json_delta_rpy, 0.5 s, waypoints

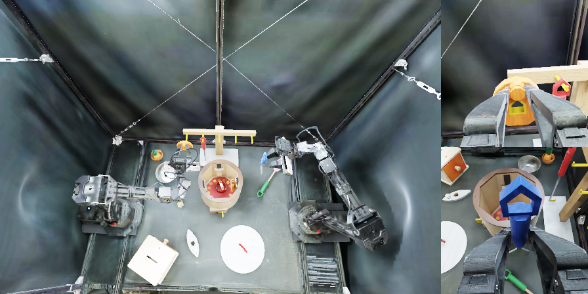R 176 -194 349, -6 83 -55, 100 7 -1, 17. L 253 149 312, 100 1 3, 1 -100 -3, 17. Camera -204 -17 1252, 44 0 -90, 3 -100 1

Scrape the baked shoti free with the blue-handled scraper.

{"right": {"position": {"x": -3.1, "y": -1.6, "z": 1.6}, "rotation": {"roll": 1.5, "pitch": 1.5, "yaw": 3.6}, "grip": 0.00}, "left": {"position": {"x": 0.1, "y": -2.8, "z": 5.3}, "rotation": {"roll": -0.7, "pitch": -0.8, "yaw": -0.1}, "grip": 0.00}}
